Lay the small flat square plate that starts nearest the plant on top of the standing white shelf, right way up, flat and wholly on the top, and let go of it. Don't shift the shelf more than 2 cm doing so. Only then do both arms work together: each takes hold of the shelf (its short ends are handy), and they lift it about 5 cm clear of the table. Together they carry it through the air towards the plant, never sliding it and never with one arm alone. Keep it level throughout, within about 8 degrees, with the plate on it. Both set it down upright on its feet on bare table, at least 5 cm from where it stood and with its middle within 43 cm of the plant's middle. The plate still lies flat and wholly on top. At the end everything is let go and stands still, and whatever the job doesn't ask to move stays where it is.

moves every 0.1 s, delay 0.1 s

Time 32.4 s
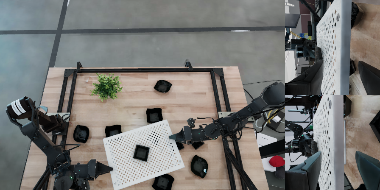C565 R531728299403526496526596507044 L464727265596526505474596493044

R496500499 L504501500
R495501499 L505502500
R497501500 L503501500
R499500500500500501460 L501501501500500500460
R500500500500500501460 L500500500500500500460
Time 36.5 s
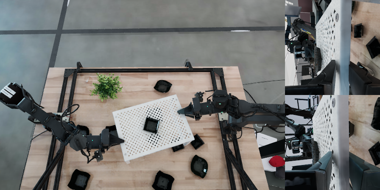C565 R541715327404526495526596507018 L477714293596527506473596494015

R505497514 L505498512
R505496514 L505498512
R505496514 L505498512
R505497513 L505498512
R506497514 L505498512
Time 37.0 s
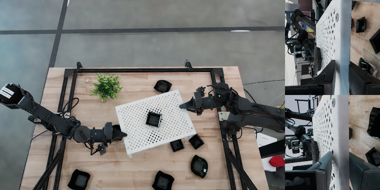C565 R544715334404526495526596506018 L480714300596527506473596493015

R505496514 L505498512
R505496514 L505498512500501499490
R505496514 L505498511
R505496514 L505498511
R505497514 L505498511
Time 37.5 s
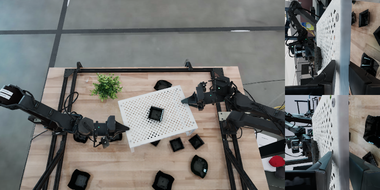C565 R547715340404526495526596505018 L483714307596527506473596493015

R504501513 L505503510
R504503512 L505506508
R502507508 L503510504
R501508505 L501510501
R500505503 L501507500
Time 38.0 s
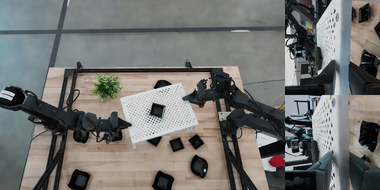C565 R549719344404526494526596505018 L485717311596527506473596493015

R500504502 L500507499
R499505502 L500507498
R499505502 L500508499
R500502502 L500504499
R500501502 L500504498
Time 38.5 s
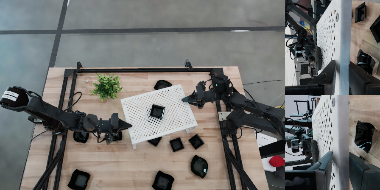C565 R549723345404526494526596505018 L485721312596527506473596493015

R499502502 L500505498
R499503502 L500506498
R500502503 L500505498
R500501502 L500504499
R499501502 L500503499
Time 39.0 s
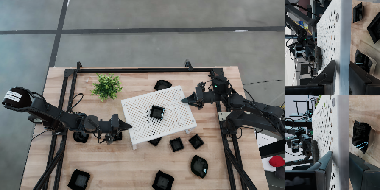C565 R549725344404526494526596505018 L485724312596527506474596493015

R499501502 L500504499
R500502502 L500504499
R499501503 L500503498
R499501503 L500504499
R499499503 L500503498
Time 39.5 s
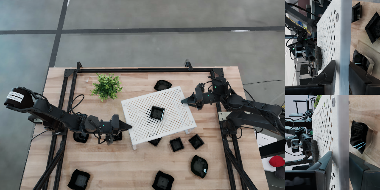C565 R549728344404526494526596505018 L485726312596527506474596493015

R500500502 L500502499
R500501502 L500503499
R500502502 L500504499
R500503502 L500504499
R500504502 L500505499
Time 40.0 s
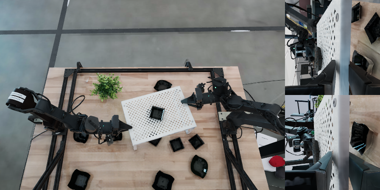C565 R549728345403524495524597507017 L485727311596526506474596493015

R499502501 L500505499
R500502501 L500504500
L500502500
L499503499
L500502499
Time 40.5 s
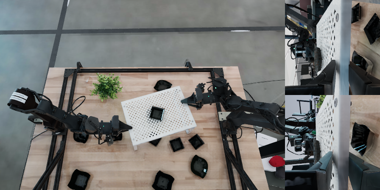C565 R549728345403523495523597509017 L485728311597525506475597493015

L500502500
hold
R500499501500501500527 L500500499500500500529
R500499501500501499527 L500499500501500500529
R504498502501501500530 L495499500501500500531
R507495502501500501513 L492497499500500500513
R508494502501500501506 L491497500500500500506
R507495501 L492497500
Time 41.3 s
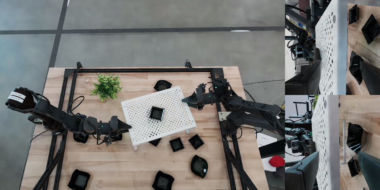C565 R551730345404526496526596506051 L483728310596527505474596493050

R506495502 L492497500
R506495502 L493497500
R505495502 L494497500
R505495502 L495497500
R504495502 L495497500
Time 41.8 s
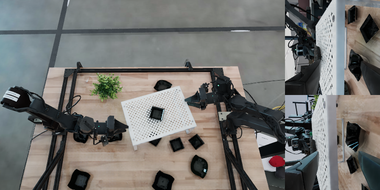C565 R554729345404527496526596506051 L479727310596527505474596494051

R504496501 L495497501
R504496501 L495498501
R504495502 L496497500
R503495502 L496498500
R503496502 L496498500
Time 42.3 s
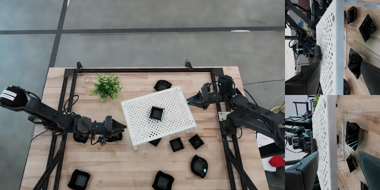C565 R557728346404527496526596506051 L477726310596527505474596494051

R504496501 L495498500
R504496501 L495497501
R504496502 L495498501
R504496502 L496498500
R504495502 L496498500
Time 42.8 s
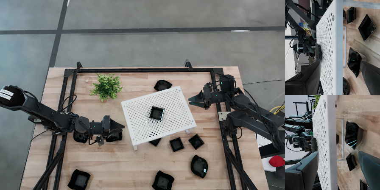C565 R559728346404527496526596506051 L475726310596527505474596494051

R502496502 L498498500
R500497501
R499497501
R499497501 L500498500
R500497502
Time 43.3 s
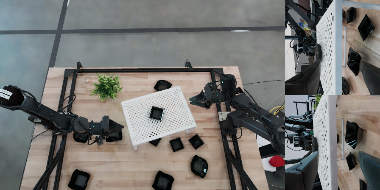C565 R560727346404526496526596506051 L474726310596527505474596494051

R500498501
hold
hold
hold
hold
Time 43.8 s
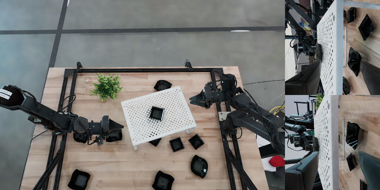C565 R560727346403526496526596507051 L474725310596526505474596494051

hold
hold
hold
hold
hold
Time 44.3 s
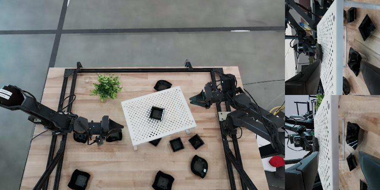C565 R560727346403526496526596507051 L474725310596526505474596494051

hold
hold
hold
hold
hold
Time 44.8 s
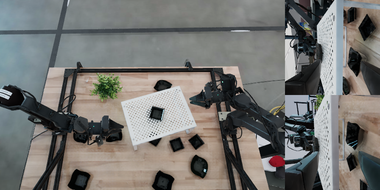C565 R560727346403526496526596507051 L474725310596526505474596494051

done
